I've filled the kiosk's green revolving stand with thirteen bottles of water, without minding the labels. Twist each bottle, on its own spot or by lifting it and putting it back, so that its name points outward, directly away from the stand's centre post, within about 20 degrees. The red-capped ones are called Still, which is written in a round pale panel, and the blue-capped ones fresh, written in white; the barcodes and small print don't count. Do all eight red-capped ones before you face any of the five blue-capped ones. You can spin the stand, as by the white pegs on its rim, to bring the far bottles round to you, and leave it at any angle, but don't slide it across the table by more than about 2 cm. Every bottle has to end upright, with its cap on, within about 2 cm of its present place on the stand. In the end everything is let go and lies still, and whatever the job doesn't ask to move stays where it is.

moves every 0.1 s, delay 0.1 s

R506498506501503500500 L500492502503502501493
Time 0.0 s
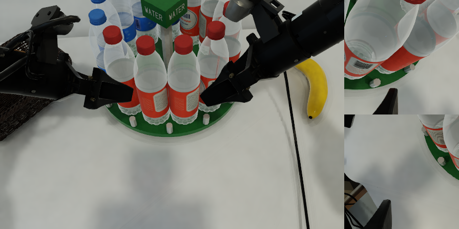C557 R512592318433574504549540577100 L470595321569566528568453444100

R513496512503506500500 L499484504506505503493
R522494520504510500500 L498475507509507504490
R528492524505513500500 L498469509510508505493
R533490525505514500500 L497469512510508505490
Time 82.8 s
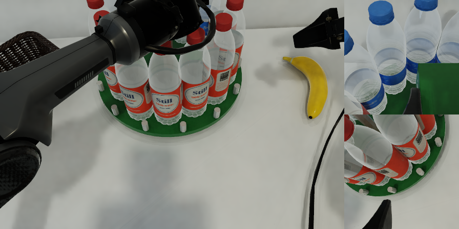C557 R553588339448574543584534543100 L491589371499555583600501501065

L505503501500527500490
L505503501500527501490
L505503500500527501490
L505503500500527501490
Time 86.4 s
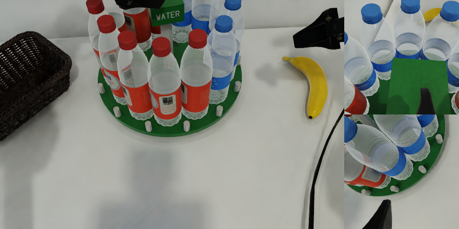C557 R553588339448574543584534543100 L487579360574563524530501405048

L488502482499501502500
L489502482
L491500484
L492500486
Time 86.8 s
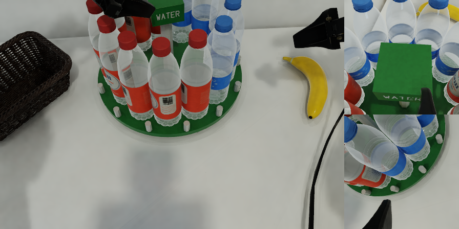C557 R553588339448574543584534543100 L484579355573564523530501404048

L494500488499500501500
L494501488
L494501489
L494501489
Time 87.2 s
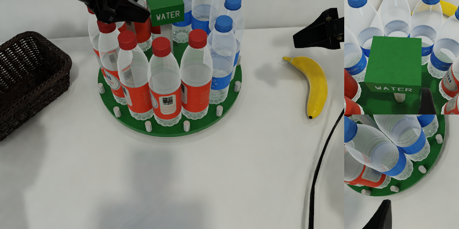C557 R553588339448574543584534543100 L482579352573564523530501405048

L495501491
L497501493
L498501496
L499501497
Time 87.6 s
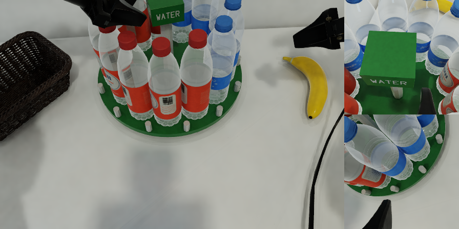C557 R553588339448574543584534543100 L481579350573565523530501405048

L499501497
L499501497
L499501497
L500500498
hold
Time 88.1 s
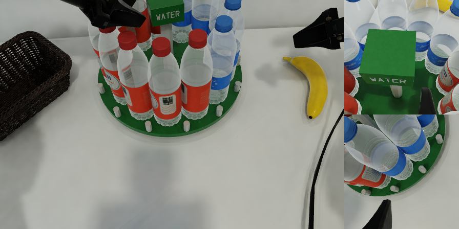C557 R553588339448574543584534543100 L481579350573565523530501405048

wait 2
L495500493500499501500
L491500486500499502500
L487500481499498503500
L484501480500497503500
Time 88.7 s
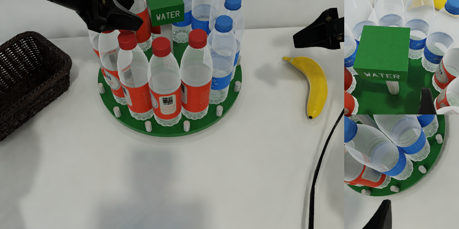C557 R553588339448574543584534543100 L479578346572565524531500405048

L484503481500497504500
L484504483500497504500
L494512491500502503500
L504521498500507503500
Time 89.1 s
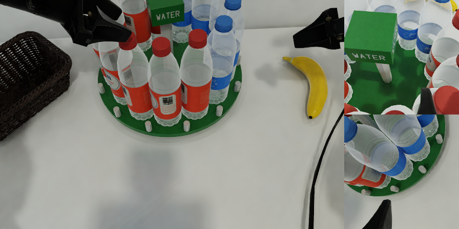C557 R553588339448574543584534543100 L475579340570567525533501406048

L507524502499509502500
L507524504499509501500
L505519502498507501500
L504514501499505500500
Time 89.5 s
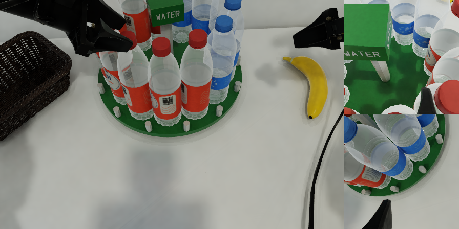C557 R553588339448574543584534543100 L476585341571568520525502403048

L503509500499503500473
L503507500499501500473
L502506501498500500485
L502506501498500500491
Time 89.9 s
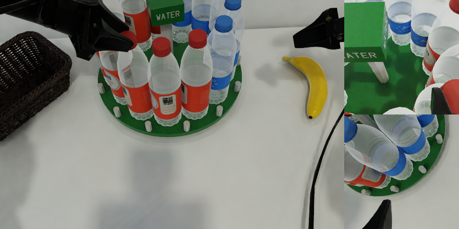C557 R553588339448574543584534543100 L476585340571567519523502403029

L502506501498501500491
L502506501498501501492
L505493503499496498490
L509480506500492496490
L509477507500485496490
L508475507501479496490
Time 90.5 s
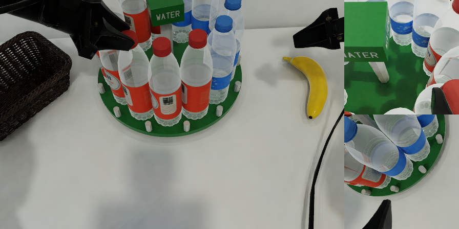C557 R553588339448574543584534543100 L477585342570568521528500404029

L506476507503475496490
L505476507504473495490
L502475507506472495490
L500474508507472495490
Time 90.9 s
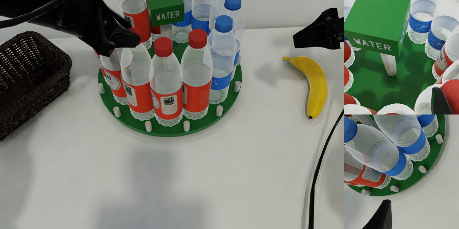C557 R553588339448574543584534543100 L478585343562569537551500414029

L499473509507473495490
L497472509508473494490
L497471509509474494490
L498471509510474494490
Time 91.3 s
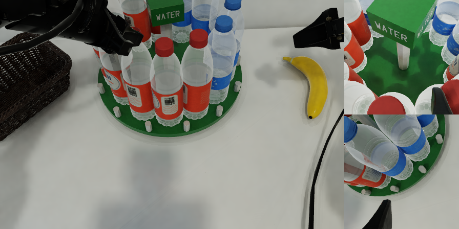C557 R553588339448574543584534543100 L478585343549570552572500431029

L499470509510475494490
L499470509510476494490
L499471508510476494490
L498472507510477494490
